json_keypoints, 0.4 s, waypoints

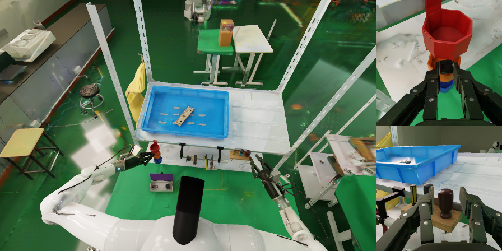R 477 -380 325, 90 41 14, 41 -91 4, 38. L 544 240 187, 65 -56 -52, -64 -77 2, 20. Camera -117 1 1281, 65 1 -76, 4 -100 3
{"right": {"points": [369.6, -429.3, 307.4, 465.6, -353.5, 323.6, 489.4, -405.8, 325.7]}, "left": {"points": [466.3, 307.1, 249.7, 531.6, 225.3, 187.9, 556.9, 255.7, 187.0]}}

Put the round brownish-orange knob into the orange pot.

{"right": {"points": [369.9, -428.9, 307.6, 465.8, -352.8, 324.2, 489.8, -405.8, 326.4]}, "left": {"points": [476.7, 297.4, 245.9, 548.3, 223.2, 183.6, 561.1, 238.6, 183.2]}}
